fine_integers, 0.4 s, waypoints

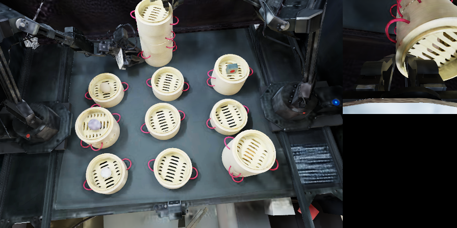R 324 -42 237, 34 8 -94, -17 98 2, 13. L 295 92 24, 15 -85 -51, 98 18 -1, 40. Camera -290 -3 778, 37 -2 -93, -8 -100 -2
32406,-4196,23699,-2349,27827,761,1255,29473,9201,2379,14175,17115,-8162,4042

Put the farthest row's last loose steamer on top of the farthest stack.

32400,-4191,23699,-2350,27829,758,3196,29465,9191,2383,14150,17111,-8165,0
